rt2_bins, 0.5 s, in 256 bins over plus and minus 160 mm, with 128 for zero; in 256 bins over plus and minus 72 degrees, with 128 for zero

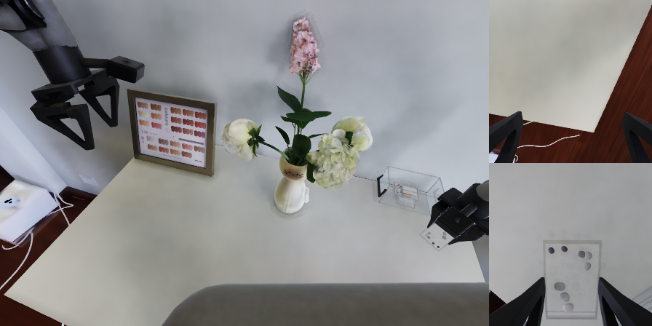R 341 -398 58, -9 16 -98, 86 51 1, 46. L 399 312 313, -21 -15 -97, -98 -2 22, 86. Base. Camera 65 61 575, 70 0 -72, 0 -100 0

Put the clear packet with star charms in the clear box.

0 127 132 128 128 129 130 159 128 128 128 128 128 128 11 128 128 128
